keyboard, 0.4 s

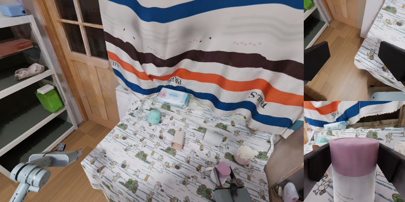R 389 754 349, -5 -8 100, 100 0 5, 71. L -408 704 413, -1 75 66, 100 1 1, 88. Base. Camera 851, 2 64 77, 100 -3 0

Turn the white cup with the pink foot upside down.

R> f5 x3
